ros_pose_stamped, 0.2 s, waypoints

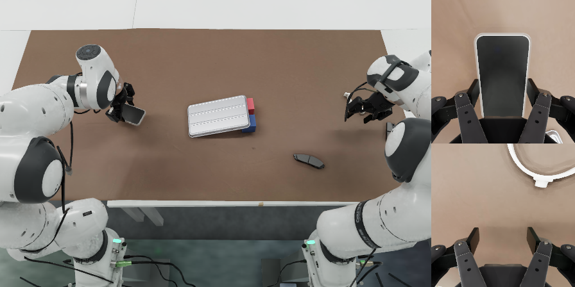R 435 -531 64, 0 29 -96, -15 -95 -29, 73. L 463 328 63, 3 -4 -100, 92 -39 4, 70. Camera -154 -19 1092, 43 1 -90, 0 -100 -1
right_pose: {position: {x: 0.4347, y: -0.5311, z: 0.0642}, orientation: {x: -0.987, y: 0.072, z: 0.011, w: 0.146}}
right_gripper: {position: 0.0726}
left_pose: {position: {x: 0.4630, y: 0.3279, z: 0.0632}, orientation: {x: 0.833, y: 0.552, z: 0.001, w: 0.026}}
left_gripper: {position: 0.0699}

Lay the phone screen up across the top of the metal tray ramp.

right_pose: {position: {x: 0.4250, y: -0.6191, z: 0.0614}, orientation: {x: -0.993, y: 0.103, z: 0.001, w: 0.056}}
right_gripper: {position: 0.0727}
left_pose: {position: {x: 0.4959, y: 0.2360, z: 0.0744}, orientation: {x: 0.885, y: 0.463, z: -0.018, w: 0.041}}
left_gripper: {position: 0.0294}
